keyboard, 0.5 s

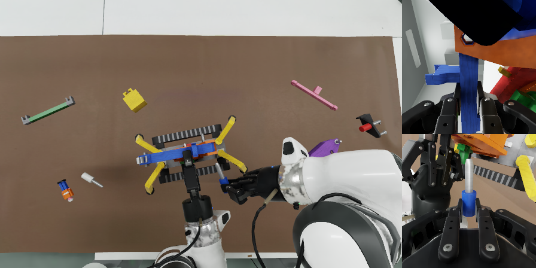R 74 553 -74, -64 75 -14, 66 64 39, 22. L -34 546 7, -20 -1 98, -1 100 0, 21. Camera 748, 0 99 11, 100 0 0

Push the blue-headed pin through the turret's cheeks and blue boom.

R> a17 r8 w3 k10 e6 j13 x21 L> x21
